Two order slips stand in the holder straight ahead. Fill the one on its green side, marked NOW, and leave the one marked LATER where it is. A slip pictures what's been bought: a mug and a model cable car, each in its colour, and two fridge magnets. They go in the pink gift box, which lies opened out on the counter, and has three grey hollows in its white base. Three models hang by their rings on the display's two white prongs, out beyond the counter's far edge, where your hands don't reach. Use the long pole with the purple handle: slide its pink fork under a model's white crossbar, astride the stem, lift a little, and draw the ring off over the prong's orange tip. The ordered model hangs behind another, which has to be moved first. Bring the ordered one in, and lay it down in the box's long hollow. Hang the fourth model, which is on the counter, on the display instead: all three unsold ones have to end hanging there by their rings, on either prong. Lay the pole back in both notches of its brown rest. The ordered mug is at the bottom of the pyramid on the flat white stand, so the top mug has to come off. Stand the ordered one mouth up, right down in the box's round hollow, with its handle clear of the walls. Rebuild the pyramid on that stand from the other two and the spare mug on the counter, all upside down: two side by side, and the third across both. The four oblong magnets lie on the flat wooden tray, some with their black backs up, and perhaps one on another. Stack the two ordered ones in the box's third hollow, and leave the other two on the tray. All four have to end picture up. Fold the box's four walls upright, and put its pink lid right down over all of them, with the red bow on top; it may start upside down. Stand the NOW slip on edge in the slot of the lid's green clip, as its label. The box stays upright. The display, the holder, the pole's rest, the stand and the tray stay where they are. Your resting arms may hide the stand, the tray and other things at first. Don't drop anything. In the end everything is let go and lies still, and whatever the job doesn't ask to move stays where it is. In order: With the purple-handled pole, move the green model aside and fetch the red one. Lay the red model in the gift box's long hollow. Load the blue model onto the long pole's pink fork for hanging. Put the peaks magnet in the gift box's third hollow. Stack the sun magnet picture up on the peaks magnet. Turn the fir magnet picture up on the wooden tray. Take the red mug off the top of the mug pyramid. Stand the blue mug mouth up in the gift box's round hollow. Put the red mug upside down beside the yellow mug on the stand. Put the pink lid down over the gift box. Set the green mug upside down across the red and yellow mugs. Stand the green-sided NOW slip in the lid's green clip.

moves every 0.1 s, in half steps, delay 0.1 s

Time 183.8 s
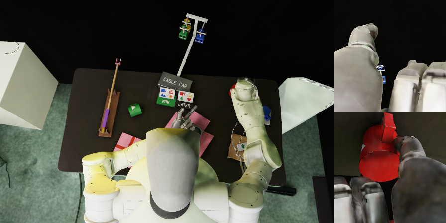C570 R593817396500600496438497421055e592754294 L521777350534418546578552535070e423770287

R498508499498500499490
R498508499
R500504500
hold
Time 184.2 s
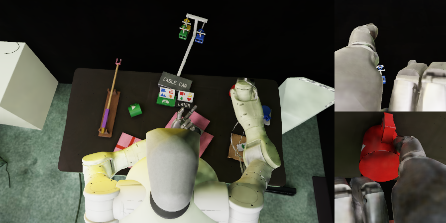C570 R593818396501600496438497421055e592754294 L521777350534418546578552535070e423770287

hold
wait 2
R500502500500500500523
R500502500500500500523
R498502499500500500520
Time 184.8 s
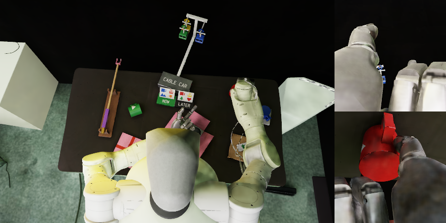C570 R593818396501600496438497421063e592754295 L521777350534418546578552535070e423770287

hold
hold
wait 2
R500490500
R500480500
